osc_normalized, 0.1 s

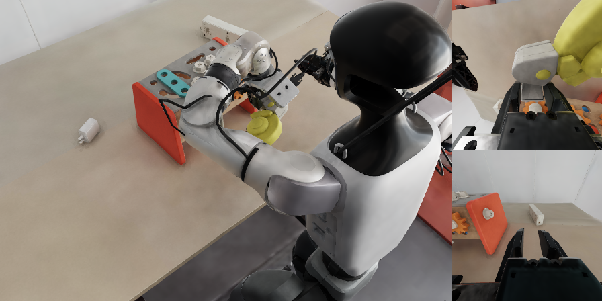R 348 -183 120, 97 21 -15, 21 -98 -1, 23. L 286 -25 121, 3 -29 -96, -9 95 -30, 33. Camera -220 415 780, 52 -35 -78, -55 -83 0

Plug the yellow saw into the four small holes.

[0.000, 0.000, 0.000, 0.000, 0.000, 0.000, 0.43, 0.022, 0.000, 0.039, -0.043, 0.053, 0.088, 0.55]
